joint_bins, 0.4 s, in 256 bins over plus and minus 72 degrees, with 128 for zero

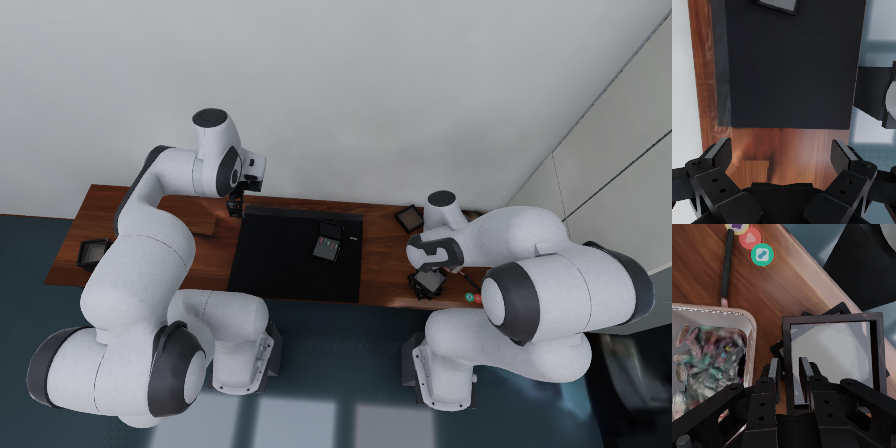R joints 2 -16 8 -171 -13 143 106, 264 -292 92, -17 -21 -96, -77 64 0, 18. L joints 0 -41 -1 -154 1 113 44, 330 309 311, 1 2 -100, -100 0 -1, 85. Camera -178 17 1156, 47 3 -88, 7 -100 1

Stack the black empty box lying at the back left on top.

130 121 127 129 132 122 126 66 128 128 128 128 128 128 128 255
